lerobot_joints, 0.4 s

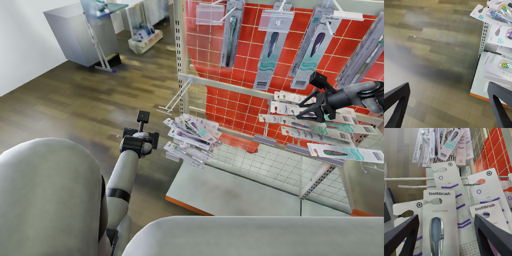R joints -6 50 11 -104 4 23 -77, 563 -316 873, 35 59 -72, 89 -45 6, 61. L joints 5 14 -1 -98 0 41 0, 598 272 695, 75 12 -66, -3 -98 -21, 89. Torso joints 707. Base. Camera 62 60 1305, 69 0 -72, 1 -100 0
{"right_j1.pos": -5.6, "right_j2.pos": 50.1, "right_j3.pos": 11.1, "right_j4.pos": -104.2, "right_j5.pos": 4.4, "right_j6.pos": 23.0, "right_j7.pos": -77.1, "right_grip.pos": 68, "left_j1.pos": 4.7, "left_j2.pos": 14.2, "left_j3.pos": -0.8, "left_j4.pos": -97.5, "left_j5.pos": 0.1, "left_j6.pos": 40.6, "left_j7.pos": 0.0, "left_grip.pos": 99, "t1.pos": 707.1, "forward.pos": 0.0, "left.pos": 0.0, "turn_left.pos": 0.0}

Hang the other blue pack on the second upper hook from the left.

{"right_j1.pos": -9.9, "right_j2.pos": 52.7, "right_j3.pos": 6.6, "right_j4.pos": -101.3, "right_j5.pos": 1.2, "right_j6.pos": 25.1, "right_j7.pos": -81.7, "right_grip.pos": 70, "left_j1.pos": 4.7, "left_j2.pos": 14.2, "left_j3.pos": -0.8, "left_j4.pos": -97.5, "left_j5.pos": 0.1, "left_j6.pos": 40.6, "left_j7.pos": 0.0, "left_grip.pos": 99, "t1.pos": 707.1, "forward.pos": 0.0, "left.pos": 0.0, "turn_left.pos": 0.0}
